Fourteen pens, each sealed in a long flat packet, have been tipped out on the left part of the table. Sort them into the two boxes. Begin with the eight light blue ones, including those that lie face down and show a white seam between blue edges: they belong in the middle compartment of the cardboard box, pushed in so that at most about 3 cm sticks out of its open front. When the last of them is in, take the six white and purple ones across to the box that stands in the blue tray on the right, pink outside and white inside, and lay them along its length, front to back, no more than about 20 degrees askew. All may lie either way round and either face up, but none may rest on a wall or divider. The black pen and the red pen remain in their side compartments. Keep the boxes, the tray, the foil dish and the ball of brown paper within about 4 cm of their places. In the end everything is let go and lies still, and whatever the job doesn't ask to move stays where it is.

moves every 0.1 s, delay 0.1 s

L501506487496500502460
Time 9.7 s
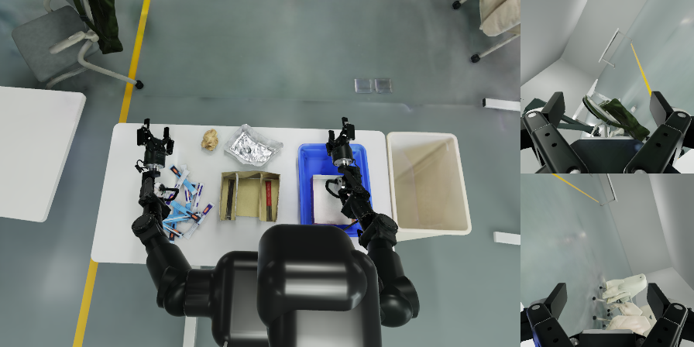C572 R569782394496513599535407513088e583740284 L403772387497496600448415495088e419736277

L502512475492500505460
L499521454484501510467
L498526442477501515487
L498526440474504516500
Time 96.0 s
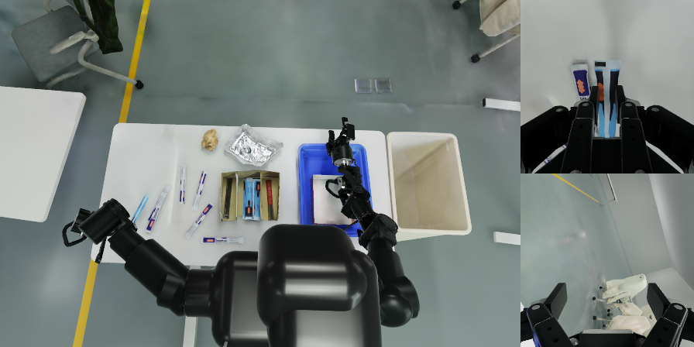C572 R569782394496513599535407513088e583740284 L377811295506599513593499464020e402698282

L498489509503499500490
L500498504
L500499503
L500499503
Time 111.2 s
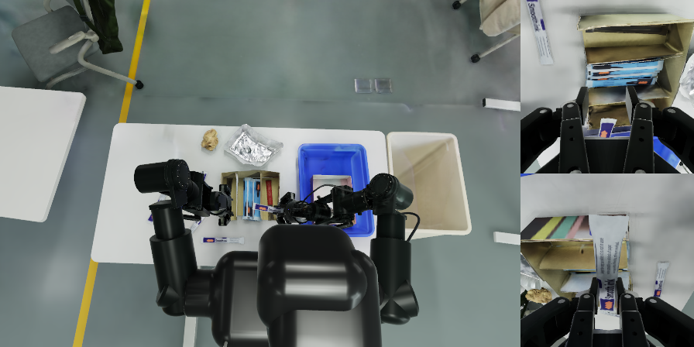C572 R518800311460590518476508403020e581698304 L463792311516597516511515402042e440670302

R549507515491529487490 L434515501495472498500
R543507514494530490490 L434515501496470498500
R543508514498531491490 L433515501496469498500e455514481
R544509512501532493490 L432516499496469498500e458515479
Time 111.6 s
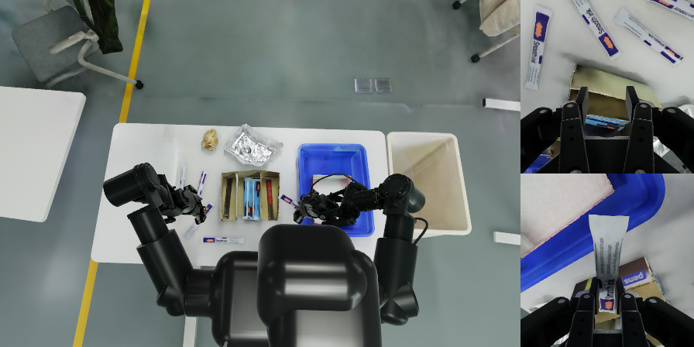C572 R537803317485596522437507422020e587698303 L438798312512598516549508413042e423675297

R542509512504532496490 L431516499497468498500
R544510512508532500490e510504496 L432519498497470498500
R546510511511532503490e500496501 L432521497497472498500
R551509514514530505490 L436527497497476499500
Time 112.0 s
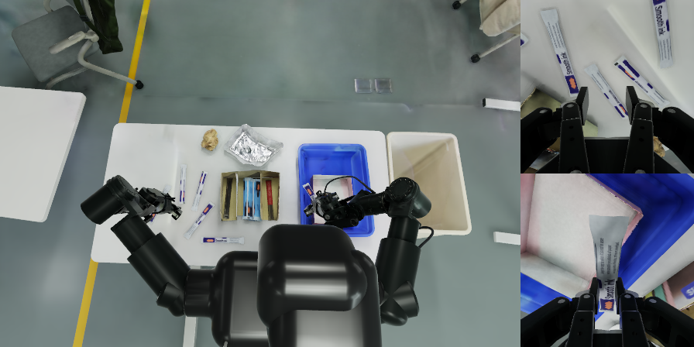C572 R555807323499593536408514462020e593701300 L412805313509598517581502442042e411683291

R551508517516527508490 L438532496498478500500
R549511510511521507490 L452530493498485500500
R543511506508515505490e515507492 L466526490497491500500
R523505504505508503490e503501498 L485515493498496500500
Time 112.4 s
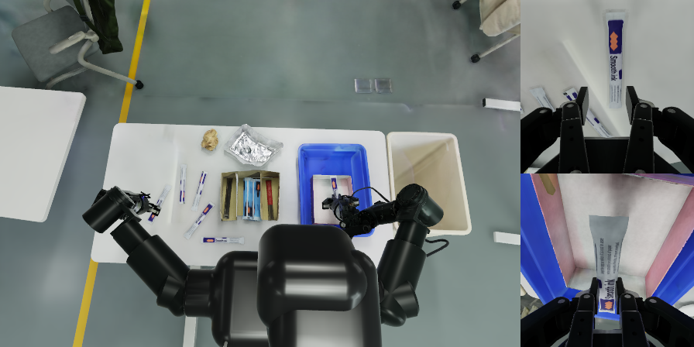C572 R573810329504585553400508494020e599704297 L393815314506598517593501462042e407695289

R507502501 L495506494
L500501497
L500501499
hold
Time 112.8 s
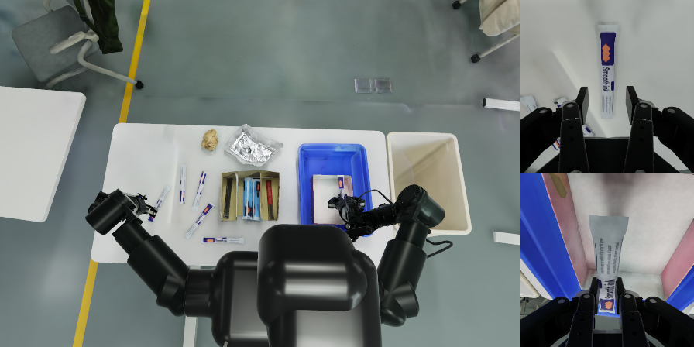C572 R575810329504584554400508496020e599706297 L392817313506599516593501463042e407700288

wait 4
R500516500 L500511500
R500532500499500500490 L500522500
R500542497 L502534497
R499544497 L502541496
R499532496 L502534495
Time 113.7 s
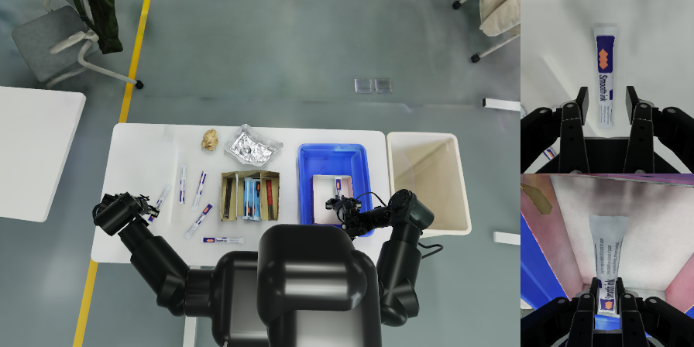C572 R575825330504584554400508496020e596714296 L391828314505598518593502463042e409709288

R499520496 L502524493
R500508499499500500514 L501514496
R500503499499500500513e495500502 L501509498
R500500500500500500510e495498503 L501505499499500499460
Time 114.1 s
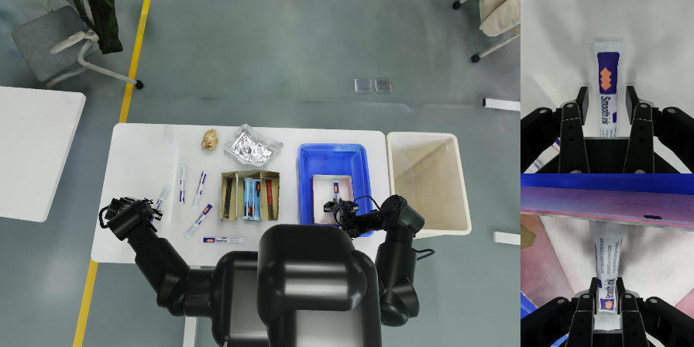C572 R575830329504585552400507497030e594720295 L392835313505599516593501463042e412718286

R499499502 L501502499500500499460
L500501500500500500471
L500500500500500500481
L500500500500500500481
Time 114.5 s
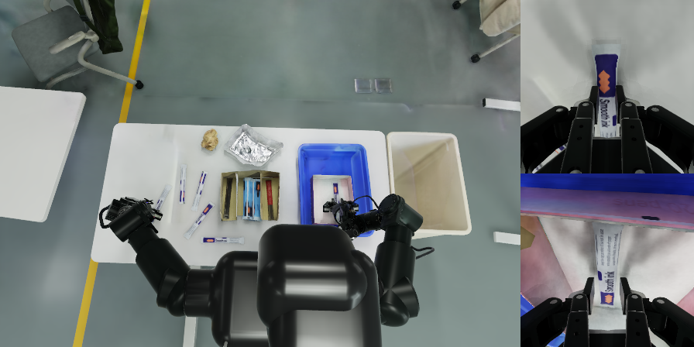C572 R575830329504585552400507496032e593720295 L392835313506599516593500462020e412719286

L500500499500499500481
R501491500 L500489499
R501482500 L500479500
R501464501 L497456504
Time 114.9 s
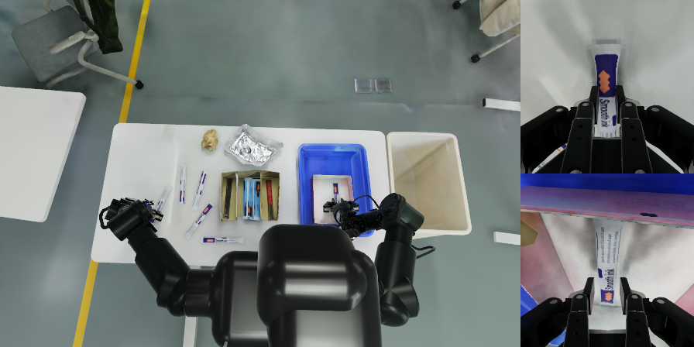C572 R574826329504585552400507496032e594715296 L393832311507599515593499463020e410713287

R501450502 L497439506
R501452504 L497440509
R501461504 L497450511503499500490
R501479502e499479504 L497472507
